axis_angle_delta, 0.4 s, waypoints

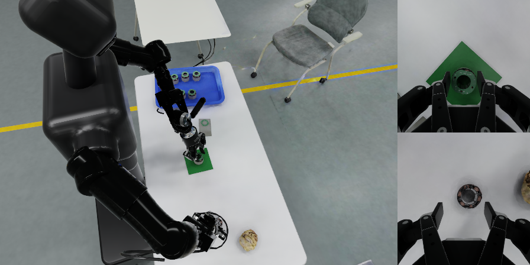R 290 -305 67, 28 25 -93, 67 -74 0, 67. L 317 3 63, 24 -26 -93, -74 -67 0, 46. Camera 169 -536 1146, 14 52 -84, 97 -25 0

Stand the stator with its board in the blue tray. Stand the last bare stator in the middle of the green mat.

right position: 0.0 0.0 0.0; rotation: -0.62 0.15 -0.77 0.1; gripper: 6.8
left position: -0.2 0.0 -0.2; rotation: 0.07 0.24 -0.97 0.1; gripper: 6.1
